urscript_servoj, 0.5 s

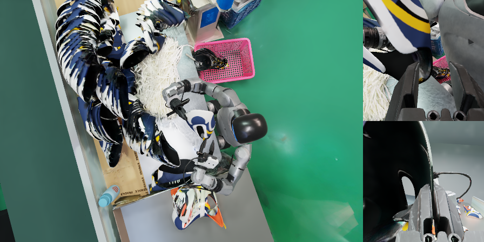R joints -45 -43 -4 7 85 26 76, 237 -102 380, -25 79 56, 97 21 14, 3. L joints -71 62 -31 -8 -73 25 -86, 159 31 303, -55 -81 -21, -78 59 -21, 32. Camera 263 -59 1322, -1 -4 -100, -96 28 0
servoj([-0.7793, -0.7549, -0.0647, 0.1152, 1.4920, 0.4479, 1.3245]) # right
rq_move(246) # right
servoj([-1.2401, 1.0793, -0.5447, -0.1464, -1.2764, 0.4375, -1.5046]) # left
rq_move(158) # left

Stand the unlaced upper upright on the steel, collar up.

rq_move(255) # right
servoj([-1.2285, 1.0725, -0.5321, -0.1390, -1.2907, 0.4179, -1.5095]) # left
